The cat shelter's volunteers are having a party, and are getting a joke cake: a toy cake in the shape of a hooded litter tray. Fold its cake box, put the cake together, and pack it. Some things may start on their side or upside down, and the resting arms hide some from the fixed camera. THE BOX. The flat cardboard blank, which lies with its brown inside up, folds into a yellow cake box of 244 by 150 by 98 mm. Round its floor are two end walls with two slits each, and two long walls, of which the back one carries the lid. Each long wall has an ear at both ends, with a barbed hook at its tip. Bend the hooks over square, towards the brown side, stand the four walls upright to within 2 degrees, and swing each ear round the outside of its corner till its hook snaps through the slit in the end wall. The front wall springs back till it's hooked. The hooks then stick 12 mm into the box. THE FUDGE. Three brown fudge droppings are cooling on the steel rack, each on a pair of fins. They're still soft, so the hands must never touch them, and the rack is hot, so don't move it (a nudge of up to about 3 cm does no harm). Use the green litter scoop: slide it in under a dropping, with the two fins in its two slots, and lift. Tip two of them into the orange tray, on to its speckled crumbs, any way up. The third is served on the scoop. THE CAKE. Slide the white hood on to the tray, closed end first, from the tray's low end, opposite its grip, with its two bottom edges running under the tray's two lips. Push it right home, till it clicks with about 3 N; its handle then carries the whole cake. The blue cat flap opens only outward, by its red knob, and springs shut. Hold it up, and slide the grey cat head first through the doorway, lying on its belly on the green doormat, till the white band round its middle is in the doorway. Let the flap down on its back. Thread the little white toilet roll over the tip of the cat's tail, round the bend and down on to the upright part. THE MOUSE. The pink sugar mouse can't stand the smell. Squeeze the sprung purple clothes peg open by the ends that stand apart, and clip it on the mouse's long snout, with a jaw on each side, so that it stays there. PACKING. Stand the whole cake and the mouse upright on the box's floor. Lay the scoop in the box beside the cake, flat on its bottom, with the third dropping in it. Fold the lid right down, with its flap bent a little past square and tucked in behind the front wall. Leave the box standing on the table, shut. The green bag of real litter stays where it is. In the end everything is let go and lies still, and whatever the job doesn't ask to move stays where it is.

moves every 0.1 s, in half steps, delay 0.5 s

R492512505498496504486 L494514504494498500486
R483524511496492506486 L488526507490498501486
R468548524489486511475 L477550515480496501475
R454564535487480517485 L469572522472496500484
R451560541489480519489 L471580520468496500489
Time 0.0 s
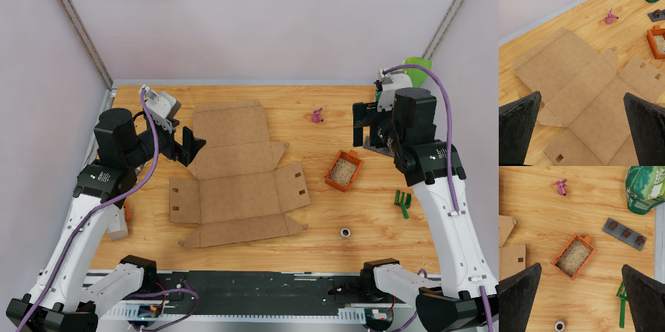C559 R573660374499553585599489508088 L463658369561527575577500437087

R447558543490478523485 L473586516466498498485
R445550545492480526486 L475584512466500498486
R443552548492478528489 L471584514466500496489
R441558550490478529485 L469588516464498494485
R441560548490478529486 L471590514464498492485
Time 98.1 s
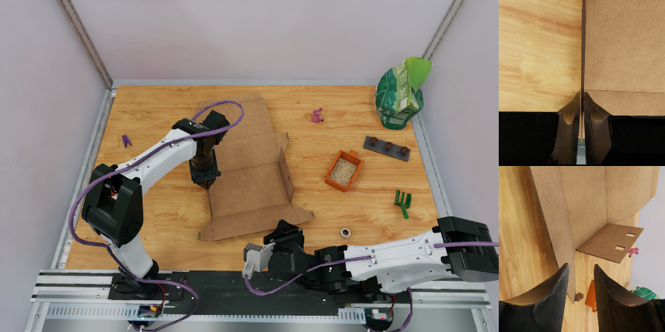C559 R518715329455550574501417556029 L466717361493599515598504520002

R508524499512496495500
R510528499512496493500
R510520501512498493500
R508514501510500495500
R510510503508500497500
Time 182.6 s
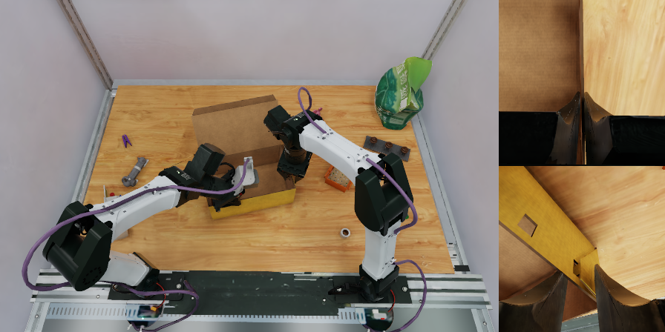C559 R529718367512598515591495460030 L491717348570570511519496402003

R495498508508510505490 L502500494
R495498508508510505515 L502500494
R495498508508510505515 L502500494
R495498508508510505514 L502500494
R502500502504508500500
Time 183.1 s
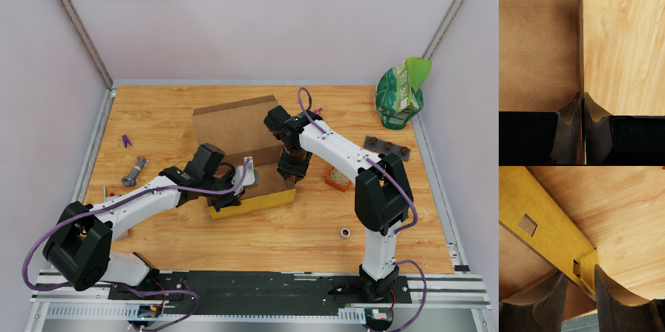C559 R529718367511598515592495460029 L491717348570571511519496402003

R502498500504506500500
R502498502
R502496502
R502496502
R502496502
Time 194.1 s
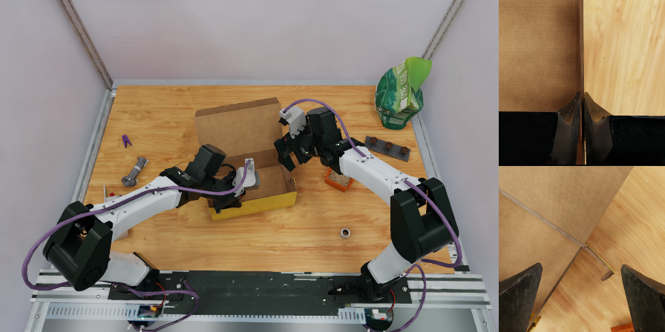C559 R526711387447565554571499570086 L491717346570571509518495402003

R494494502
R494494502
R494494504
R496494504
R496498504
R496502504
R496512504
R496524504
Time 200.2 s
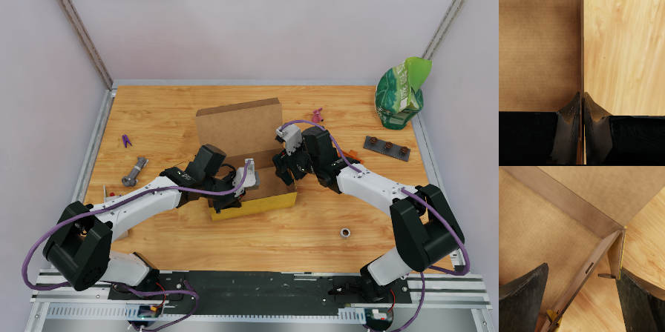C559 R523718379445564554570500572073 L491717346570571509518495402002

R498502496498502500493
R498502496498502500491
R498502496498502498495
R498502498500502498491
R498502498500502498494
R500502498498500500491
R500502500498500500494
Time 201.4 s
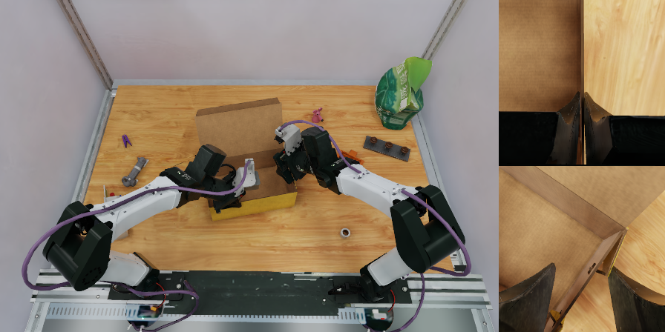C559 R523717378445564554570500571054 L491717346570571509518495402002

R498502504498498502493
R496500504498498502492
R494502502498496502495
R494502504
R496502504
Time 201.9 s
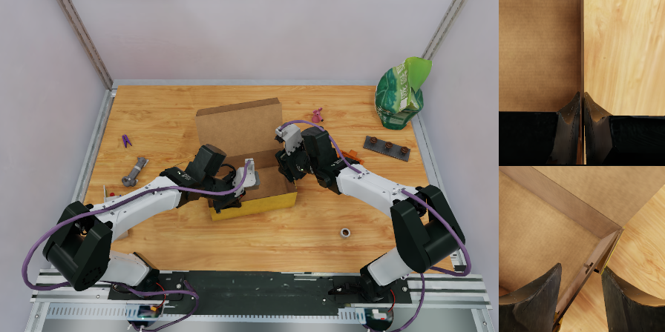C559 R524717379447564556571499570043 L491717346570571509518495402002

R498502506498496500486
R498502506498496500493
R500502506498498500486
R498502506498496500493
R498502506498496498493
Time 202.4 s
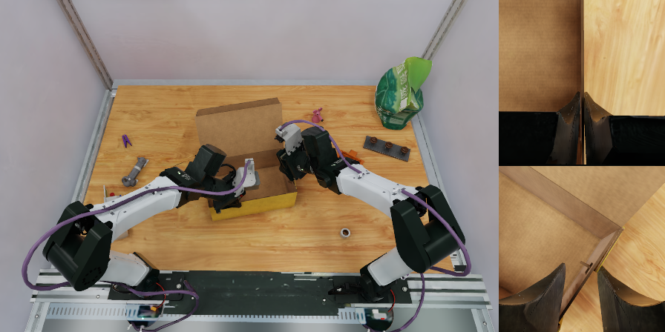C559 R524717379446564555571499570036 L491717346570571509518495402002

R498502504500494498493
R498502504500494498490
R498504504500494498490
R498504504500494498490
R498504504500494498490
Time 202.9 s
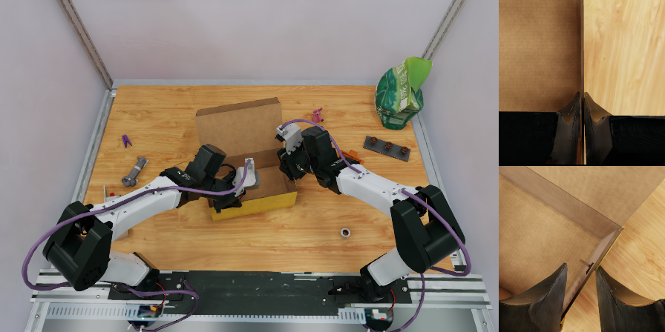C559 R523717379446563556572500569032 L491717347570570509518495402002

R498502504500494498490
R498504504500492498519
R498504504500492498519
R498504504500492498517
R503504508
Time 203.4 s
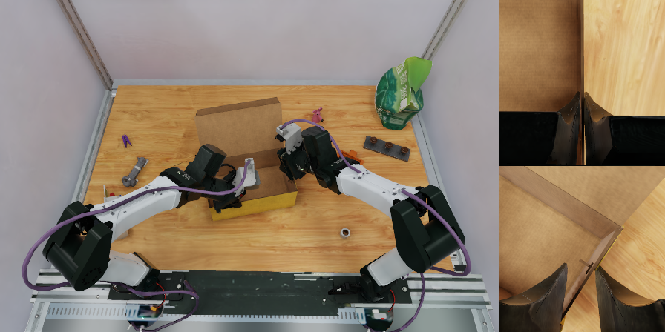C559 R523717379446563556573501569032 L491717347570570509518495402002

R505504510
R505504510
R503504510
R505504510
R503504510
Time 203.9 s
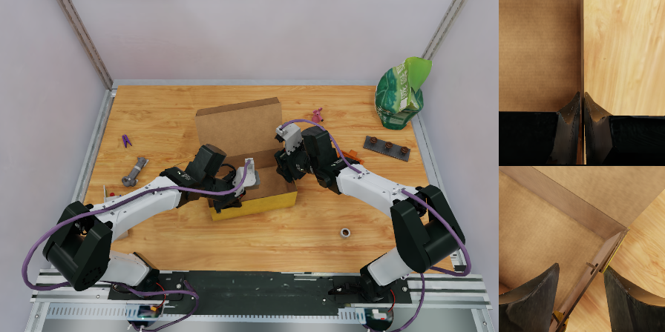C559 R522717378444563554571502570049 L491717347570570509518495402002

R503498508
R501492508
R501480508
R501468508
R503456510
R503446510
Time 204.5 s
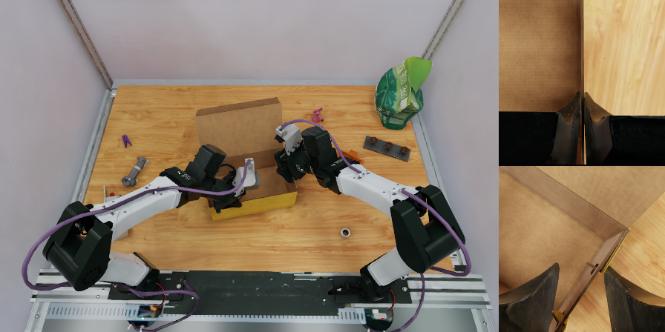C559 R522717378444563554570502571049 L491717346570570509518495402002

R503446510
R501450510506500500500
R503462510506500498500
R503478508
R505486508
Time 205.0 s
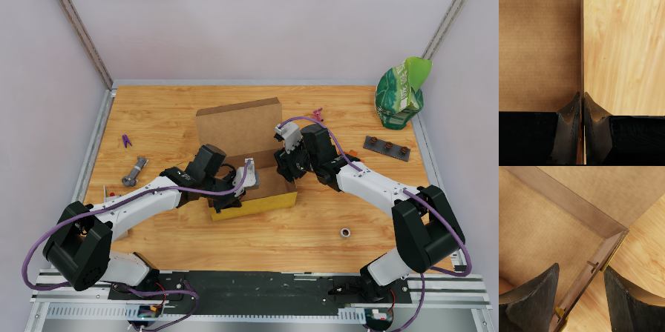C559 R523715378445565552570502571050 L491717346570570509518495402002

R505488508
R505486512
R505484512
R505484512
R505484512
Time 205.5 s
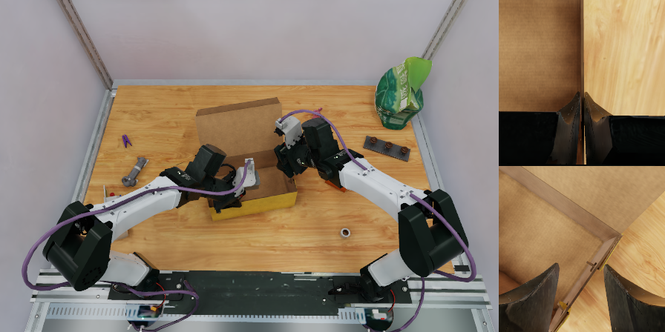C559 R522710378444564553570502571050 L491717347570570509518495402002

R505484512506502498500
R505484514506502498500
R505486512
R505486510
R503488510
R503488510
R503488510
R505488510
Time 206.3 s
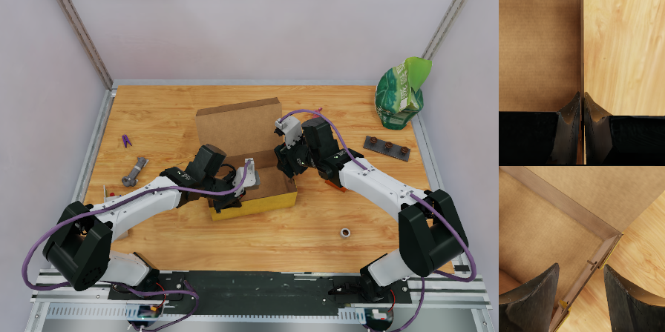C559 R522710378445565552570502571050 L491717347570570509518495402002

R505488510
R505488510
R505490508
R505490508
R503492508
R504492506
R504492506
R505492508
R505492508
R505492508
R504492506
R504492506
R504494506
R506494506
R506494506
R506494506
R504494504
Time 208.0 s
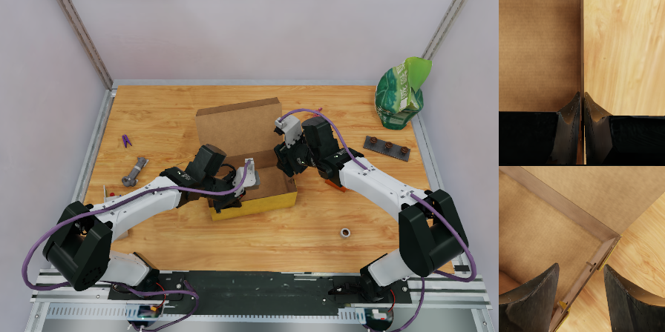C559 R522709379444564553570502572050 L491717347570570509518495402002

R504496504
R504496504
R504496504
R504496504
R504496504
R504496504
R504498504
R504498502
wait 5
R516494501500504500500
R532488502500508500500
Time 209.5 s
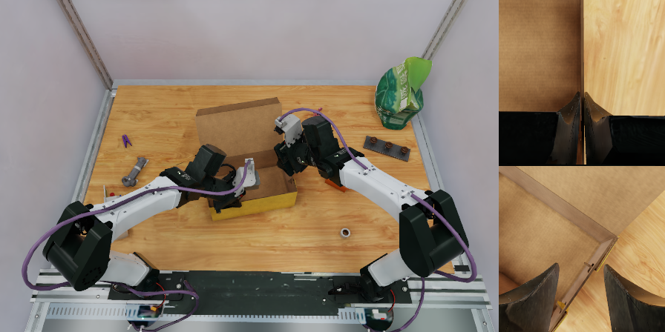C559 R522709379445564554570500572050 L491717347570570509518495402002

R560478502500514502500
R584474501500520502500
R590480498498522502500
R591494486496520502495
R590510476492520499495
R592518470488520499500
R566520474488514501500
R564520472490514501500
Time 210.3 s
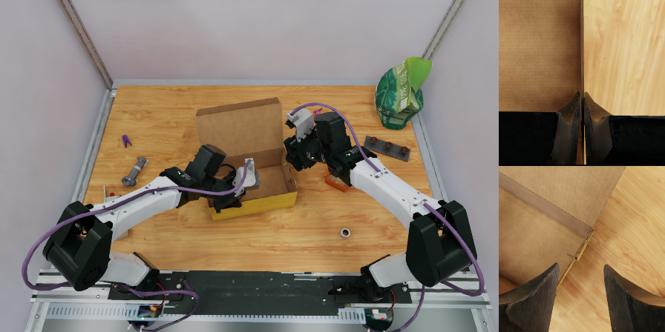C559 R531702381448561561576499566050 L491717347570570509518495402002

R564524466490514503500
R581528461490520503500
R562524468490514503500
R558524466492516503494 L502500504
R559528460492516503494 L502500506500498500498
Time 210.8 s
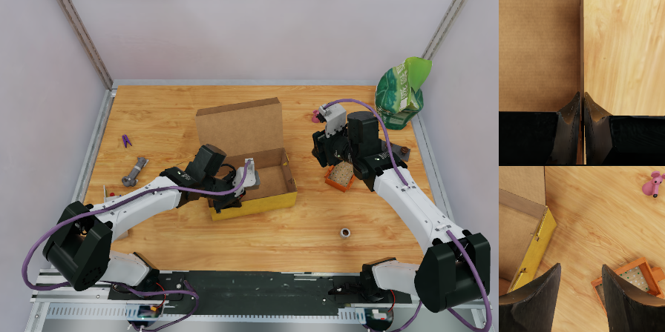C559 R548695380458558570585497553045 L491717347570570509518495402002

R575534453490522505500 L503500508500496500498
R559530460490516505500 L503500508
R553530459492516505500 L507500516500494500498
R551540453492516505500 L508498525500490500498
R566546442490524505500 L512498531500488500498
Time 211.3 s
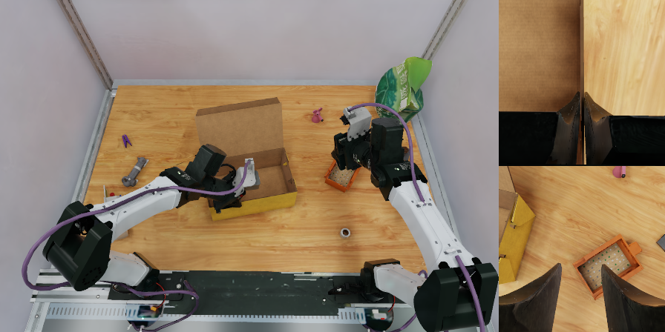C559 R562694376468557576592497540040 L491717347570570509518495402002

R551538455492518505500 L514498531500488500498
R545538455492518505494 L516498537500486500498
R545546451491520507494 L515500541500482500498
R558556438490526507500 L515500547500480500498
R559558432491530507500 L517500551500478500498
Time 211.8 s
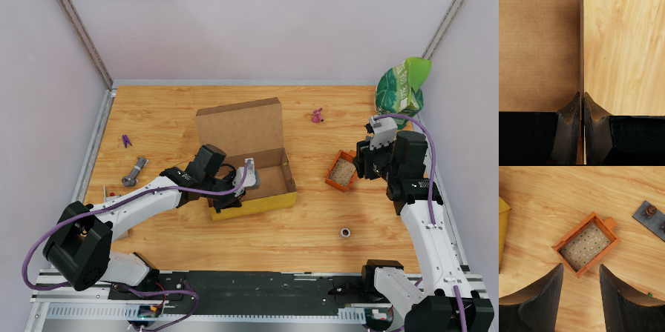C559 R575693369480555581597498526040 L492717347570570509518495402002

R552560433493530508500 L517500551500478500498
R544566437491526509500 L515502551500478500498
R542570437491528511500 L515502553500476500498
R540574436493530512500 L512504555500476500498
R532572442495526510500 L513504553500476500498
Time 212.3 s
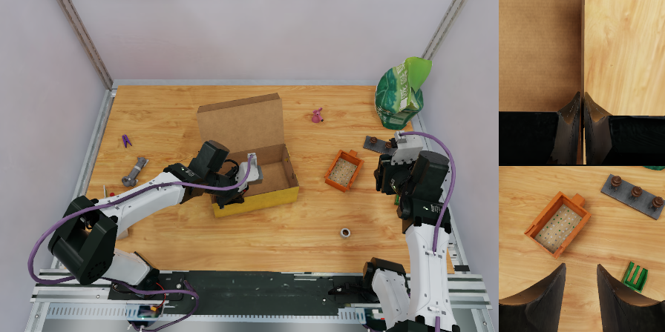C559 R590695359498552585600497504035 L494717351570571512522495403002

R521572447495522510500 L511504551500478500498
R515566459495518510500 L509504547500478500498
R510564467495514512500 L507504543500480500498
R508558472495512512500 L505504540500482500498
R505552478495510512500 L504504538500482500498
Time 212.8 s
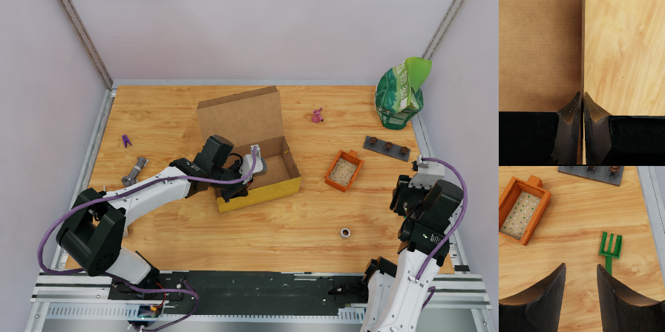C559 R600701347517550585598497482035 L496716356569571516528495404002

R499544486495504510500 L504504534500484500498
R495542488495502510500 L502504534500484500498
R495542490495502510500 L502504532500484500498
R497544488495504510500 L502504532500484500498
R497544488495504510500 L502504532500486500498
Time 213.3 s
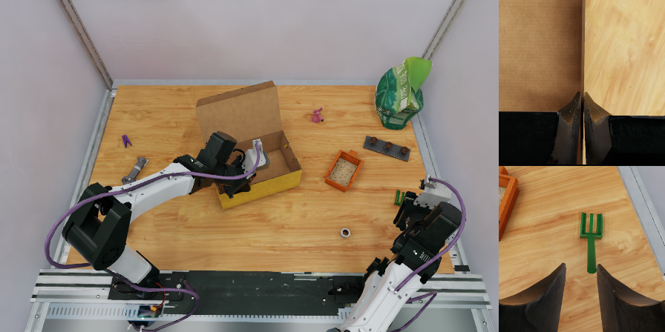C559 R606708340530549582594497467035 L498716359568571520533495406002

R499544488495504512500 L502504534500486500498
R499540490495502512500 L502504532502486500498
R494536494495500512500 L502504530500486500498
R490532499495498512500 L500504526500488500498
R488530501495496510500 L500504526500488500498
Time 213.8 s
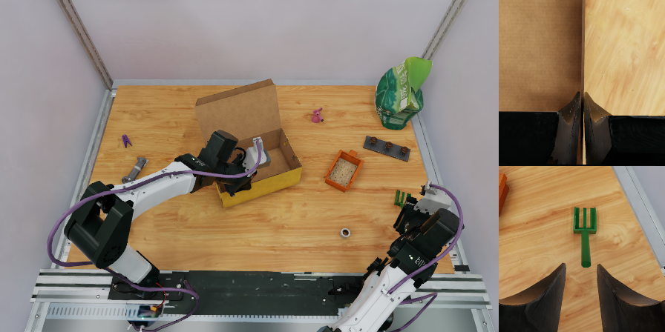C559 R607711337534548581593497462035 L498716361568571521535495406002

R488530501495496510500 L500504526500488500498
R490530499495496510500 L500504526500488500498
R490532499495496512500 L500504526500488500498
R490532499495496512500 L500504526500488500498
R488532501495496512500 L500504526500488500498
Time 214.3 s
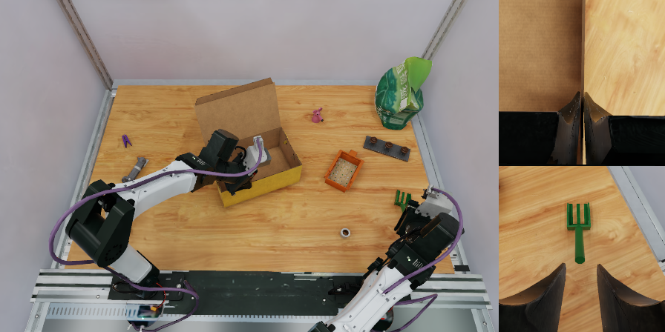C559 R608712336537548580591497459035 L498716361567571522536495407002

R490532501495496512500 L499504522500490500498
R490532501495498512500 L497504516500492500498
R490532501495498512500 L497504508
R490532501495498512500 L498502504
R492530499495498512500
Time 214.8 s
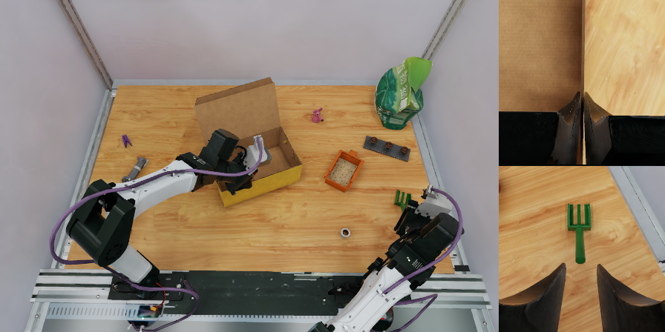C559 R608712336537547580592497460035 L499716362567571523537495407002

R492530499495498510500
R492526499495498510500
R492520501495496508500
R494518502497498508500
R494518502497498508500
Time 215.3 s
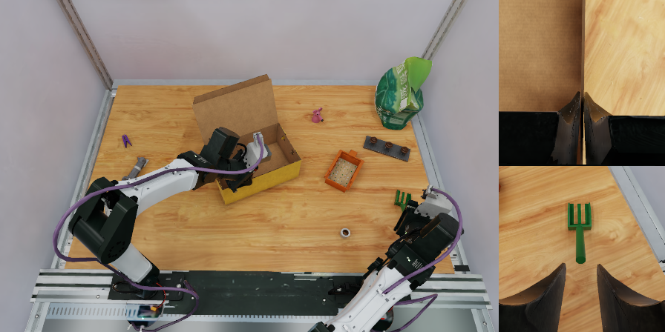C559 R608712336536548580592497460035 L499717364566571525540495408002

R492518501497498508500
R492518501497498508500
R494518502497498508500
R494518502497498508500
R494518502497498508500
R494518502497498508500
R494518502497498508500
R494518502497498508500
R492518501497498508500
R492518501497498508500
R494518502497498508500
R494514502497498508500
R494514502497498508500
R494514502497498508500
R494514502497498508500
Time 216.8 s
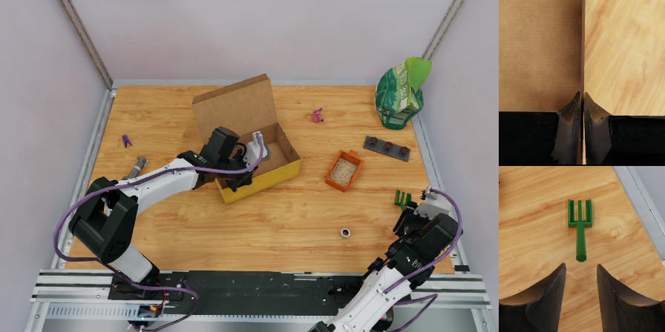C559 R608714336536549579592498460035 L498717365566570526541495409002

R494512502497498508500
R494512502497498508500
R494512502498498506500
R494512504498496506500
R494512502498498506500
R494512502498498506500
R494512502498498506500
R494512502498498506500
R494512502498498506500
R494512502498498506500
R494512502498498506500
R494512502498498506500
R496512502498498506500
R496510502498500506500
R498504502
R498500502
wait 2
R502504504
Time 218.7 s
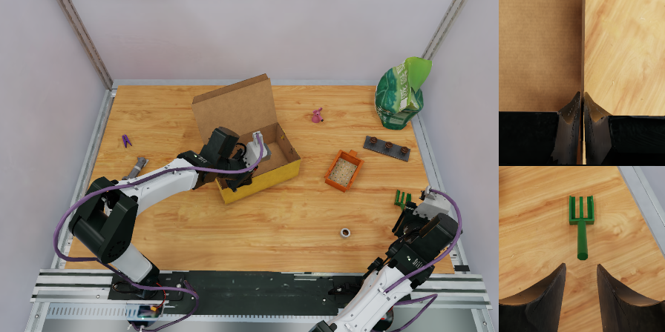C559 R607715336535551579592499460035 L498717365566570526541495409002

R504510506
R509520515502500502500
R517526521
R522524527506502496500
R524518532508502495500
R526506532509502491500
R528498530509504491500
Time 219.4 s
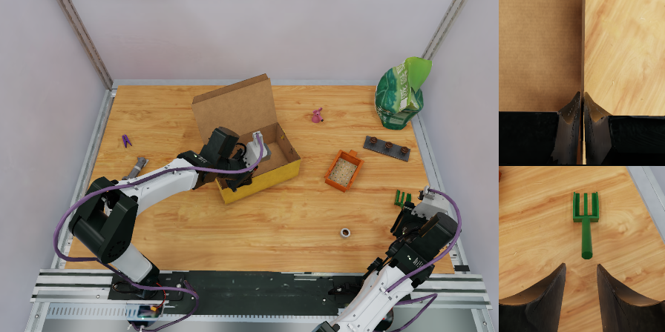C559 R606718336532553579593501462035 L498717365566570526541495409002

R526494528509504489500
R527492524511506491500
R523490520509506491500
R521488517509506491500
R517486513509504493500
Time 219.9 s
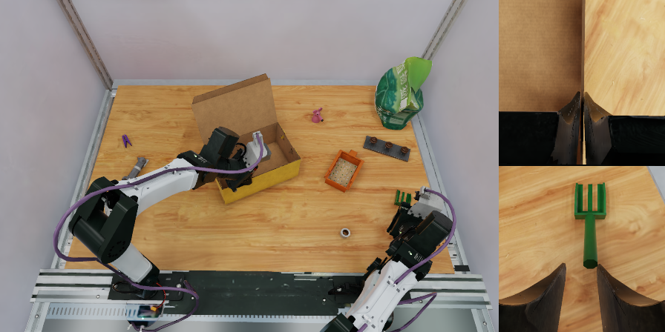C559 R607726340528555578593503464035 L498717365566570526541495409002

R515488509507504492500
R514486503506506494500
R510484501504504494500
R512484499504506496465
R510486501504504496465
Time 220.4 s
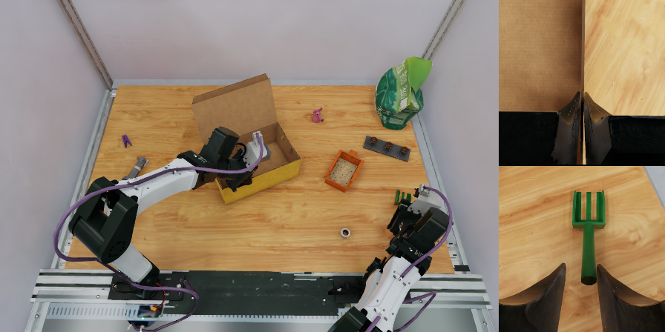C559 R608727342529554579593502464035 L498717365566570526541495409002

R510488501504504496477
R508488501504504496488
R508488501504504496488
R508488501502504496488
R508490501
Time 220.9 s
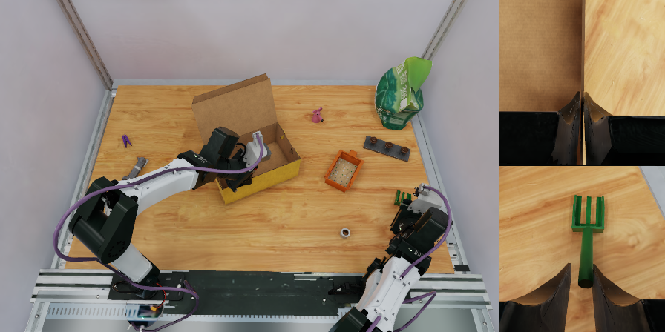C559 R609726343530552580593502464018 L498717365566570526541495409002

R508490501
R510486499504504498490
R510482499504504498490
R510474501
R508466501
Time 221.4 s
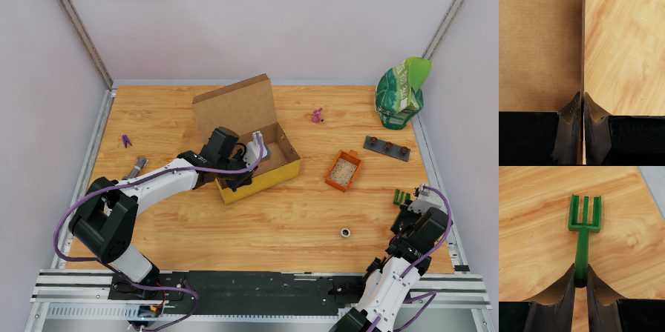C559 R609726343530552580593501464013 L498717365566570526541495409002

R508462501
R508460503
R510462505504502494490
R510464505506502494490
R512464507507502492490
R512464507507502492490
R512464507509502493490
R512464507509502493490
R512466507509502493490
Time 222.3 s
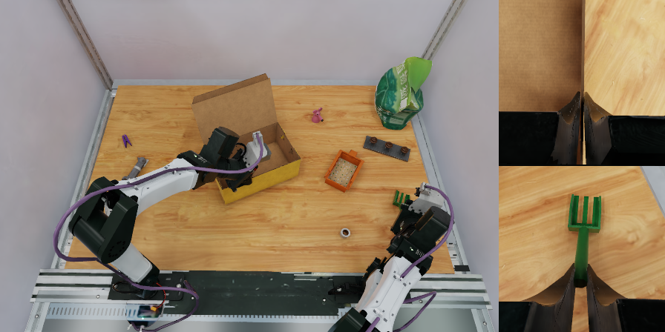C559 R608725342530554579593502463012 L498717365566570526541495409002

R511466509509502493490
R511466509509502493490
R513466509509502493490
R513466509509502493490
R513466509509502493490
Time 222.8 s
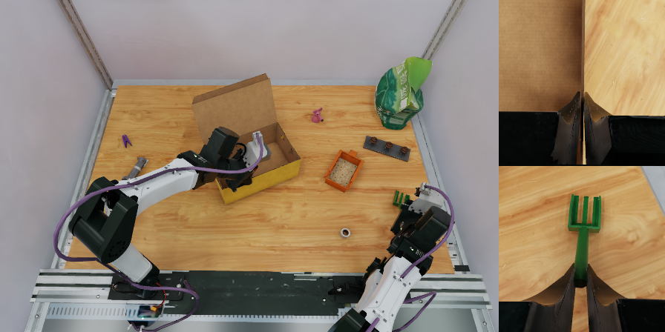C559 R608725342530554578593502463012 L498717365566570526541495409002

R513466509509502493490
R513452509509502493490 L500502498500500500522
R513440509509502493490 L500502498500500500522
R511430509507502492490 L502498500502500500519
R510434505506502494490 L515474517514504495500
R499456514502502498490 L522450529523506489500
R488476523 L526438534525506488500
R473488546496502502490 L526422536525506488500
R466490564 L528406538527506488500
